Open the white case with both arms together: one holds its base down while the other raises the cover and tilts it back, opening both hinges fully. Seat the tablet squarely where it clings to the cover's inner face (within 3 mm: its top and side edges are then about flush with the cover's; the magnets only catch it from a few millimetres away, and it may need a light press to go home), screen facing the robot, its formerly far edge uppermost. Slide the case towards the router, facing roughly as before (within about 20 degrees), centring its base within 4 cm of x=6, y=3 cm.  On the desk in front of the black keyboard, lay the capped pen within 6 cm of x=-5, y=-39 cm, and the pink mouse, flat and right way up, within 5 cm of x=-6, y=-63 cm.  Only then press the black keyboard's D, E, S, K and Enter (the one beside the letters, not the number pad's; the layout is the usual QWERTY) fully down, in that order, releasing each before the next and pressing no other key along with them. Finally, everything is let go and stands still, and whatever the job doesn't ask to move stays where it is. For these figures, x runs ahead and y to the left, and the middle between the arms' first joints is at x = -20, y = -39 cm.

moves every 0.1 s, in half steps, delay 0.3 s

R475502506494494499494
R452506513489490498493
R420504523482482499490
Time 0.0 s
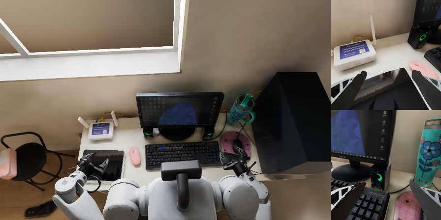C561 R583757333469526591595500532082e578713203 L412760323530558576594496466083e449742222

R399506528476478498493
R386502531478474497490
R382502533478474497493
R383502530479474498491
R380500527480472500493
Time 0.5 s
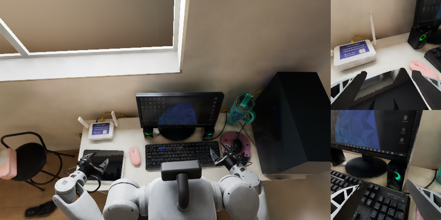C561 R566760338458542581590505544070e586716208 L412760323530558576594496466083e449742222

R382500519484470499490
R381498512490468500493
R381504502492468499491
R380504497492466499493
R381504494492466499490
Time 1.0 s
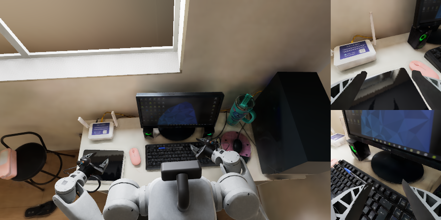C561 R535763343442557558577514563055e599731230 L412760323530558576594496466083e449742222

R383504498493466498493
R380504497493466500491e486526631
R380504497493466500493e502500653
R394510495494466495492
R405510496496466491495
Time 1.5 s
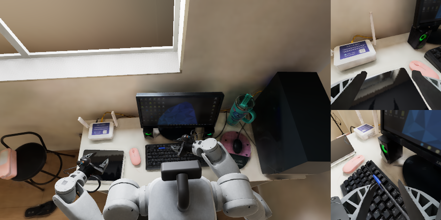C561 R505765341429562532555521581040e599742259 L412760323530558576594496466083e449742222

R444506499502470483495
R483506500512472476500
R523506500519472466500
R544504499523472460500e533366610
R555500504529472458495
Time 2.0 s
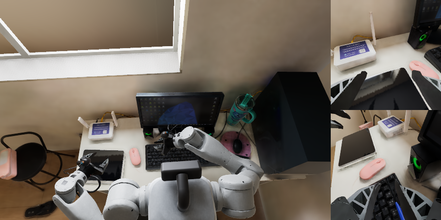C561 R482766339428568508531521593030e599735296 L412760323530558576594496466083e449742222

R555500504527474460495
R553500500524474462500
R551500502525474464500
R538498501520480473500
R528498501513488480500e476422525
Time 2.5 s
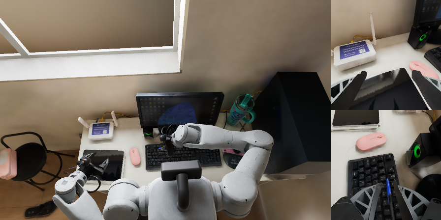C561 R492767338450586508512498599025e603707319 L412760323530558576594496466083e449742222

R514500502507494490500e485456514
R505500504504498495500
hold
hold
hold
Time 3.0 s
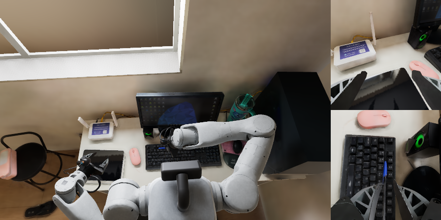C561 R501767338468594515495482598025e599685327 L412760323530558576594496466083e449742222

hold
R494516502
R491530502
R488548501500500500495
R487558502500500500495e468498517
R491552502e466486518
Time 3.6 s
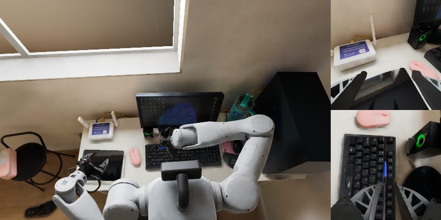C561 R500769338468594515495482598025e597686328 L412760323530558576594496466083e449742222

R499538508
R496524505
R497514502
R498506501500500500480e486476508
R502504499500500500480e489476506
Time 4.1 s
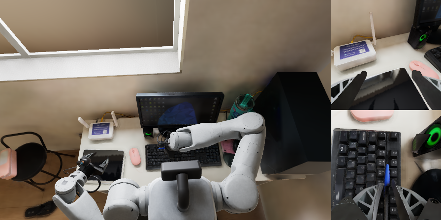C561 R497780339468594515496482598021e591687331 L412760323530558576594496466083e449742222

R506502501500498497491
R503502500499500498491
R503502500500500500491
hold
hold
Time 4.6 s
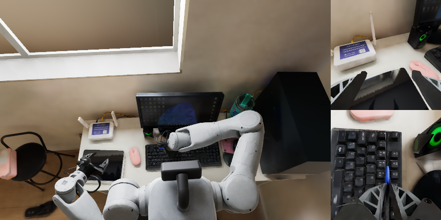C561 R496781339468594515495483598010e589685332 L412760323530558576594496466083e449742222

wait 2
R503490498
R504478495
R502468473496500501491
R500466457493500500491e500458500
R507482430487498500491e496464501
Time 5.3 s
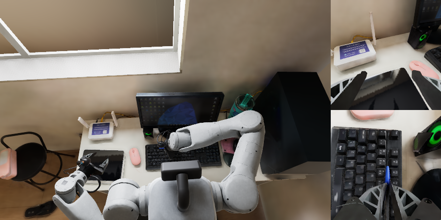C561 R497781339469594515495483598010e589684332 L412760323530558576594496466083e449742222

R517496412486496498491
R519508396482498499491
R518512391479500498491
R516524401482500499491e491508504
R514534415487498500491e482508509
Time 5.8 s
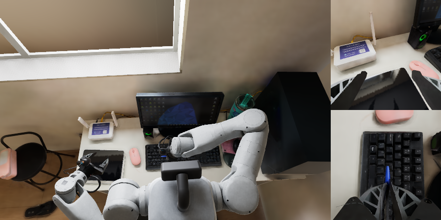C561 R500777323470595505495493600010e591680331 L412760323530558576594496466083e449742222

R512544439492498499491
R504550455
R501542474
R498532484
R495520494e480502507
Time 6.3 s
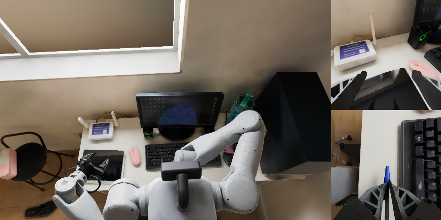C561 R504785302471596494495505600010e589685332 L412760323530558576594496466083e449742222

R498512497e483494508
R500504503
R497500502
R496498501
R496498501
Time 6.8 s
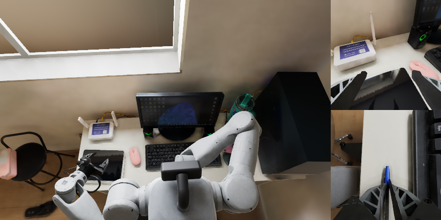C561 R504792299471596493495506600010e585688333 L412760323530558576594496466083e449742222

R496498501
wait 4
R500498500500500500517
R500498500500500500517
R500482503500500500516
R500466503500500500506
R484452515500510497515
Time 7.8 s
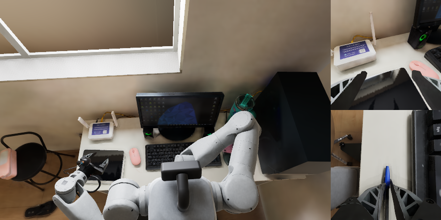C561 R504792300471595493495505600019e585688333 L412760323530558576594496466083e449742222

R470446523498520494513
R441450534497530492521
R426458545497540490516e423480520
R419470548496546488515e409480518
R420478550496548488509
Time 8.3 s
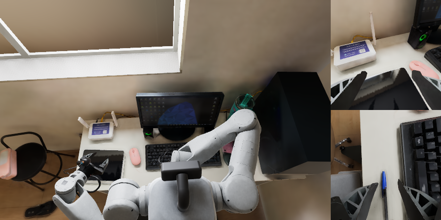C561 R500782302475597494507508599044e582684334 L412760323530558576594496466083e449742222

R420492550496548488508
R422500549495548486505
R424506545495548486506
R424508545495548486505
R424510545494548485506e422550483
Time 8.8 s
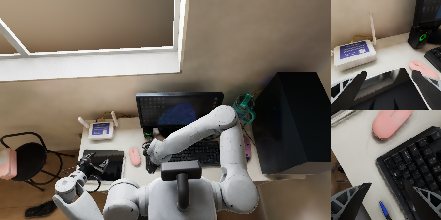C561 R482777312484599498546510588065e562681337 L412760323530558576594496466083e449742222

R424510545495550486500e426564478
R425510534492550489505
R429508536492546489500
R448508531494534492500e441552464
R465506524498524494500e460554467
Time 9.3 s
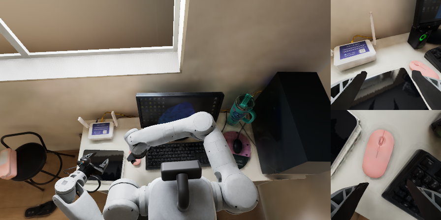C561 R461779325498600496583504555074e539690333 L412760323530558576594496466083e449742222

R480506503494514499500
R490502497
hold
hold
hold
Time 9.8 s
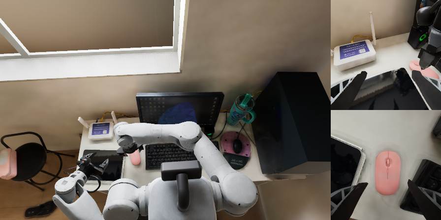C561 R451780330503600492594500535076e527699326 L412760323530558576594496466083e449742222

R502512499
R502522499
R505534496
R505540496e496538485
R504540495500500497494e497542482
R500538487497502500494
R500526493497500500495
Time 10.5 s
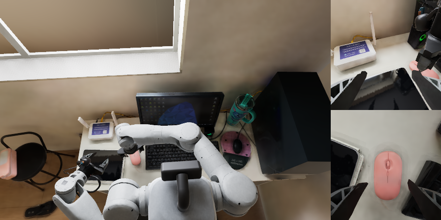C561 R451784330502600492594501534076e527701326 L412760323530558576594496466083e449742222

R502518496
R500510497502500499476
R502504499502500499477
R500500497500498500488
R500500497500498500489
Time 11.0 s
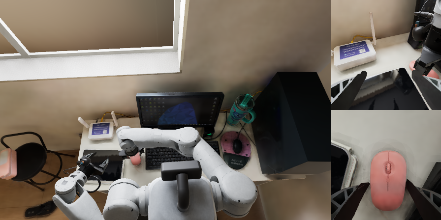C561 R452792329503600492594500533065e526707323 L412760323530558576594496466083e449742222

R500502500500500500489
R500502500500500500489
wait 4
R501486494 L486504505498512507495
R502472489500498500490 L474508509497524512495
R504464479500486500490 L454512519493538520493e380456507
R508462474500474500490 L442516523490548527495e355434516
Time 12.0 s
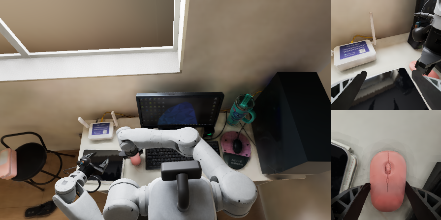C561 R452792329503600492594500534058e526707323 L412760323530559575594497465082e447740223

R514474465500460503490 L433520520488552531492
R517488460500452503490 L434518522487554530494
R522496456500448500490 L433516528488554531493e382412566
R522496456500448500490 L432514529490554530495e393398570
R522496459500448500490 L430518520486554531493
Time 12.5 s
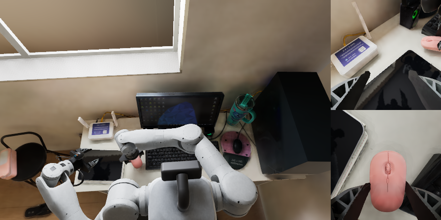C561 R455785322505600492584500554058e529705326 L399765328543571556572511431071e419729229

R520496457501448502490e498458511 L428516524488552531495
R522496456501448502490e494450512 L432510529491552532492
R526494465506446498490 L433510528491552532494e458398601
R528500461502448499490 L446510521491552532492e480444587
R530504457500450500490 L447512510489558536494e500492573
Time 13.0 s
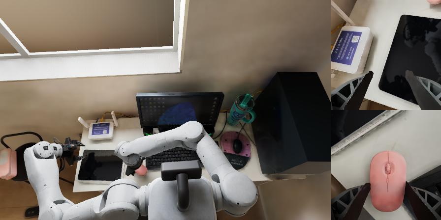C561 R460785309507600494549502587058e531701328 L383771333543587526524517404060e397708249

R542514463500456500490e514488509 L468508514494554532494
R551522464498462501490e510466513 L496512518498548524500
R548524484502474499490 L504518502495536516500
R538524494502482499490 L507514500496524511500e498486507
R521520494500492500490 L503506500498512507500e494476502
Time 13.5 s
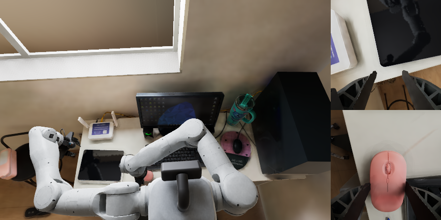C561 R469787299508600499506501600058e532697330 L372776335523597501473507404049e394700266

R512514496 L494496499498504504500
R502506499e490482500 L497494502
Re490480500
hold
hold
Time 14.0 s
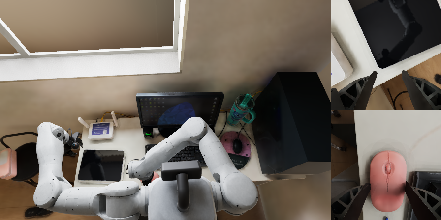C561 R476792297508600501495500600059e535695331 L373778335515599495458502409048e393699267

hold
R501498502500500500514
R501498502500500500511
R498484501500500500506e487466500
R494472499e484450499
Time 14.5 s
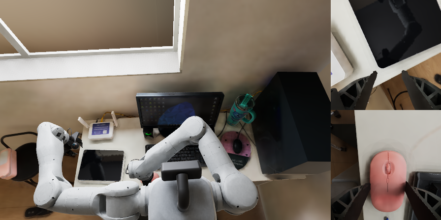C561 R476792297508600501495500600060e533692331 L373778335515599495458502409048e393699268

R476462505503504508500
R458458501502510513500
R437466500506516521492
R422476499507520530492
R418480497506522531490
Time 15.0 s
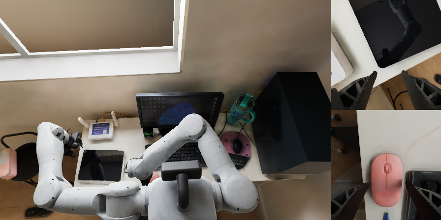C561 R473786298506600501498499600068e532686331 L373778335515599495458502409048e393699268

R415482496506522531494
R414482495507524532492
R416484495505524534494e493558490
R424492495504522532494e498572487
R433500490502522529500
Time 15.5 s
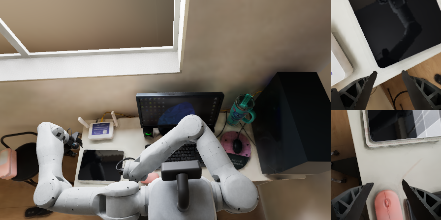C561 R452781298480598510519494598055e529688330 L373778335515599495458502409048e393699268

R454502492503516520500
R472506493502510513500e502548486
R488504497500506507500e507540492
R498502494
R498496501
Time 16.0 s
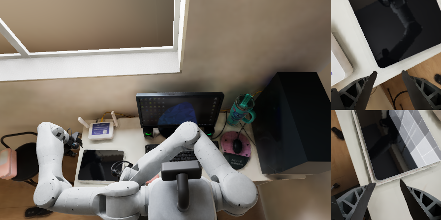C561 R436779298459589520537496593048e527699326 L373778335515599495458502409048e393699268

R497496500
R499496498
hold
hold
hold
hold
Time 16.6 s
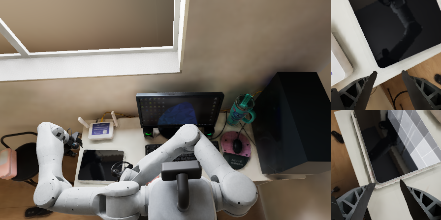C561 R435780298458588521539497592048e528704325 L373778335515599495458502409048e393699268

R497514500 L500516500500502500500
R496528498 L500530500
R497538500502502499500e502542483 L506538501502502499500
R497538500502504499500e506552481 L507538500e501502504
R499530496 L505532496e499496506
R502518499 L496516498
R498516501 L497512502
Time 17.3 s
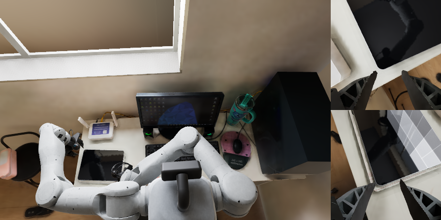C561 R434785298458588522540496592048e528708324 L373783335515599496456503410048e394701268

R498520501e510534487 L501518502
R497514502e512538486 L507516500
R497510500 L508512497
R494502502 L508508497
R494502505 L506504495e494484499
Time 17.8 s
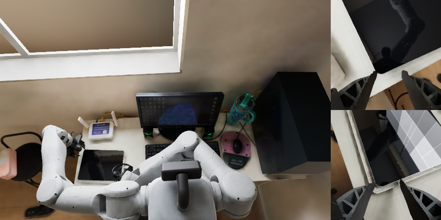C561 R433790298458588522540496591048e529714321 L373788335515599496456503410048e394701269

R494500509e508522491 L506504495500502500500e496484501
R496498511501502502500e512528489 L503502498
R496498511500504503494 L507504500499502498494
R494496515502502503494 L510508497498502497494
R492494516504502502494 L514508499499502496494
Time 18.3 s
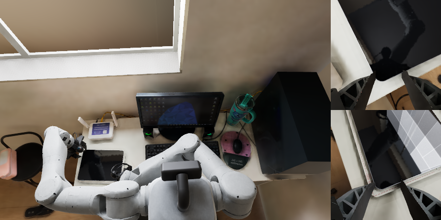C561 R432790299458588522540497591048e530718319 L375789334515599496456503410048e394699269

R492494516504502502495e506518491 L517510500499502496495
R492494516504502502495e506518491 L517510500499502496495
R492494516502504503505 L517508500499502496505
R492494516 L518508501
R492494516 L518508501
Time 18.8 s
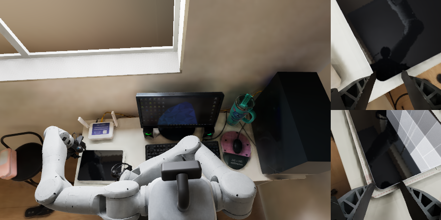C561 R432790299458588522541497591046e531721318 L374789334515599495456502410047e394699269

R493494518 L518510501
R493494518 L519510498
R492494516 L519510498e500496503
R492494516 L517510500
R493494518 L518508501
R493494518 L520508500
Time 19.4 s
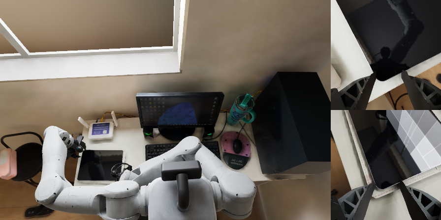C561 R432790299458588522541497591046e531722317 L374789334515599495456502410047e394699269

R495484516 L520500500
R498474517 L523490500
R506462521503502500500 L531478504
R512452523503502498500 L538470507502500496500
R534454529503500490500e522494516 L562468509504500495500
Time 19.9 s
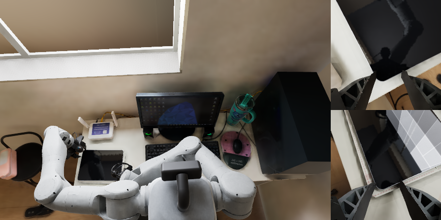C561 R432790299458588522541497591046e531722317 L374789334515599495456502410047e393698269

R553458530499498486500e528484524 L580472507504500495500
R568464531498500481500 L597476510504500495500
R576466535499500478500 L607478510505500494500
R580470533500498480500e531438544 L612482506505500494500
R580474533501498482500e532428546 L612484503505500494500
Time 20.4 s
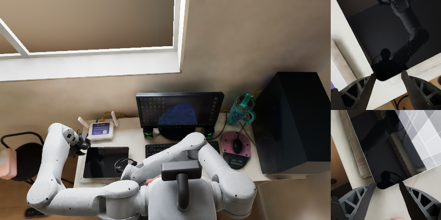C561 R445783302470593519540494591045e537719322 L386780336515599497458504409046e392691265

R584482532505496486500 L617492500505502494500
R583488528507498492500 L620498497502502493500
R585492524505498494500e556448528 L624502492500502493500
R587494522506498495500e558436527 L626504491501502492500
R588494527509498496500 L628502494504504492500
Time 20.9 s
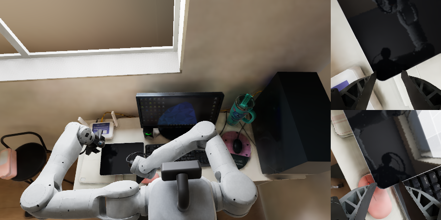C561 R469779307488598516537490592044e548707331 L409776339515599504461509408046e391686262

R586496525508498494500 L627502492502504493500
R580500523506498495500e559452508 L620506490501504492500
R574500522508498497500e553444508 L616508488501504492500
R561504522509498498500 L602514486500504493500
R546512515507498502500 L590518483498506494500e514556519
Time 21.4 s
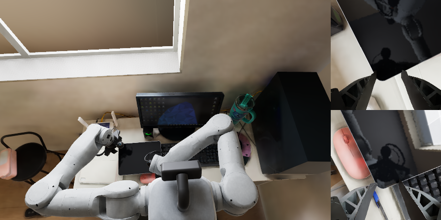C561 R495780309496599516535486593044e564698336 L434776339515599507464512408046e392691265

R527512512505498504500e517474500 L568520481497506492500e512544513
R512512509e496470505 L556522481497506492500
R494504519508498504500 L538516487498504494500
R490500517508500504500 L532510486497504492500
R483496518506500505500 L526506485497502492500
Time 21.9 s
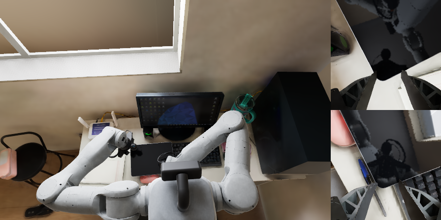C561 R511784308499599516533485593044e574691336 L449779338515598508463513408046e394701269

R483494518506500505500e491488502 L526506485497502492500
R483494518506500505500e491488502 L526504485495504494500
R483494518505500504500 L526504485495504494500
R483494518505500504500 L526504485495504494500
R483494518505500506500 L526504485498504494500
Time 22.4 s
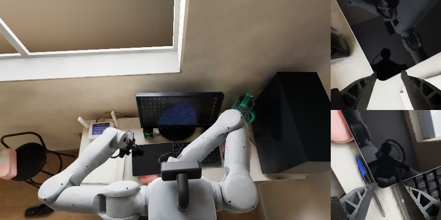C561 R512785309500598517533484593043e573689336 L450781338515598509463514408045e394702269

R483494518505500506500 L526504485498504494500
R483494518506500505500 L525504484495504494500
R483494518506500505500 L525504484495502494500
R483494518505500504500 L525504484495502494500
R483494518505500504500 L525504484495504494500
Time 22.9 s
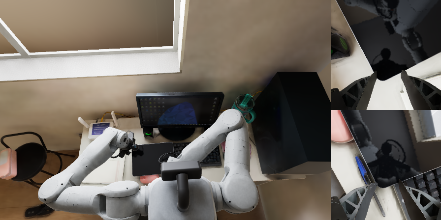C561 R512786309500599517533484593043e573689336 L450781338515598509463514408045e394702269

R483494518506500505500 L525504484495504494500
R483494518505500506500 L525504484495504494500
R483494518505500506500 L525504484495504494500
R483494518506500505500 L525504484495504494500
R483494518506500505500 L525504484495504494500
R485494516505500504500 L525504484495504494500
